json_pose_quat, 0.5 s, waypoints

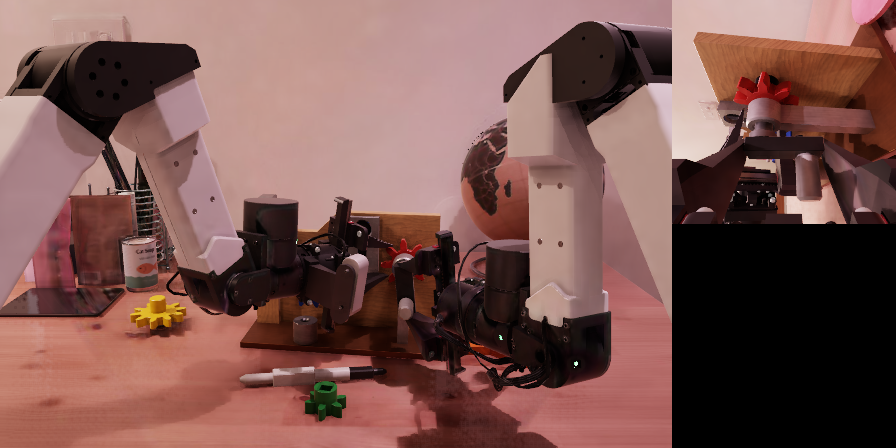R 378 -93 94, 84 53 -7, -1 -10 -99, 62. L 430 -64 116, 62 -78 -9, -2 -13 99, 40. Camera -338 -16 350, 97 1 -23, 2 -100 0
{"right": {"position": [0.378, -0.093, 0.094], "rotation": [0.585, -0.652, 0.327, -0.354], "gripper": 0.062}, "left": {"position": [0.430, -0.064, 0.116], "rotation": [0.626, 0.708, 0.208, 0.253], "gripper": 0.040}}

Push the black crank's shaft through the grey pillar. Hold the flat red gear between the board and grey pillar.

{"right": {"position": [0.381, -0.095, 0.094], "rotation": [0.544, -0.688, 0.313, -0.365], "gripper": 0.022}, "left": {"position": [0.430, -0.064, 0.117]}}
